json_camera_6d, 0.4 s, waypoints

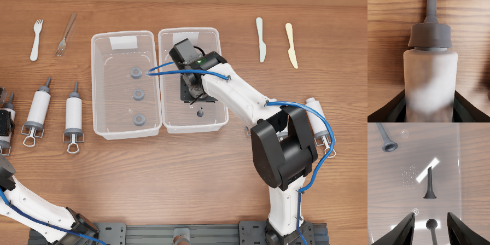R 46 -82 908, 5 10 99, 100 0 -5, 38. L -517 12 890, -5 14 99, 100 2 4, 43. Camera 892, 4 -32 -95
{"right": {"position": [0.046, -0.082, 0.908], "rotation": [0.007, -0.995, 0.096, 0.999, 0.003, -0.049], "gripper": 0.038}, "left": {"position": [-0.517, 0.012, 0.890], "rotation": [0.011, -0.989, 0.145, 0.999, 0.018, 0.043], "gripper": 0.043}}

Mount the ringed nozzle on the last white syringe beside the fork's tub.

{"right": {"position": [0.046, -0.082, 0.908], "rotation": [0.005, -0.995, 0.103, 0.999, 0.000, -0.050], "gripper": 0.037}, "left": {"position": [-0.515, 0.010, 0.894], "rotation": [0.006, -0.990, 0.138, 0.999, 0.012, 0.036], "gripper": 0.036}}
